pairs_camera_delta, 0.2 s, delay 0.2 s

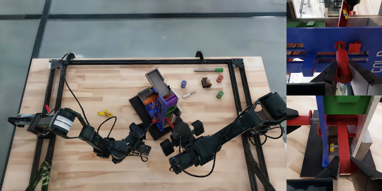R 125 137 978, -42 -41 81, 86 -48 20, 12. L 26 115 978, 69 -66 30, 2 43 90, 14. Camera 1041, -1 -43 -90

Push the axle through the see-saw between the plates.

R: position x=+0 y=+0 z=+0 rotation rx=+0.0 ry=+0.1 rz=-0.1 grip=-12 | L: position x=+7 y=-4 z=+2 rotation rx=+0.0 ry=+0.2 rz=-0.2 grip=-14
